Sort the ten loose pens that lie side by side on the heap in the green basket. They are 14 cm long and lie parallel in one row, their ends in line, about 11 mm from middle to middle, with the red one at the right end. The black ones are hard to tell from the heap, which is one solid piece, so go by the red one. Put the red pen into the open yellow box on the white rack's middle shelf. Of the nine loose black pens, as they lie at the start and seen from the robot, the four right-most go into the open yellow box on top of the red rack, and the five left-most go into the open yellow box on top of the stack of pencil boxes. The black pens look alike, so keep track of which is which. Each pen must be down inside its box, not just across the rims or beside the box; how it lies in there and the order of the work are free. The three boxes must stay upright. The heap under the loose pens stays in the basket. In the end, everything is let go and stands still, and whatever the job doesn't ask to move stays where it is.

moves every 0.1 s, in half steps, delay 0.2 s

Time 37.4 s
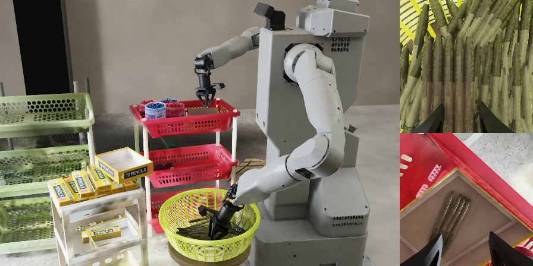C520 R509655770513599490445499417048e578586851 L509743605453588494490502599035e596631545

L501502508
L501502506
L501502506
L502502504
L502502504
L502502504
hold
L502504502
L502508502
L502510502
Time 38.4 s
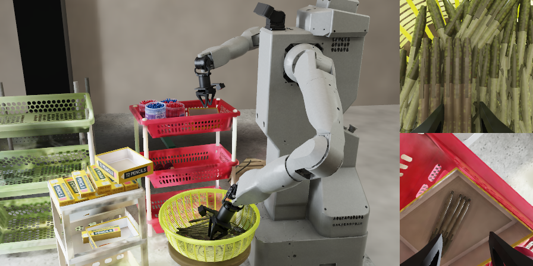C520 R509655770513599490445499417048e578586851 L509743606453588494490501600035e595632545

L502512502
L500506496
L500506496
L500504496500500498495
L500504498500500498495
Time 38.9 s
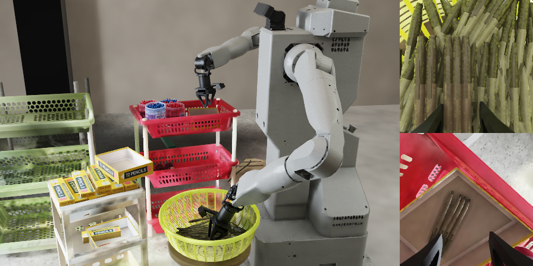C520 R509655770513599490445499417048e578586851 L509744606453588495491501600035e595632546

L500502498500500500495
L500502500500500500492
L500502500502500500495
L500502502502500498492
L500502504502500498492
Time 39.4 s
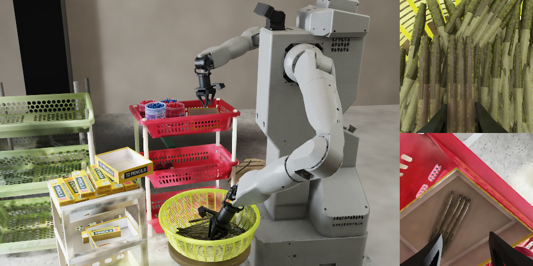C520 R509655770513599490445499417048e578586851 L509744605453588494490502600027e595632546

L500502504502500500495
L500502504502500500495
L500502504502500498506
L500502504
L500502504
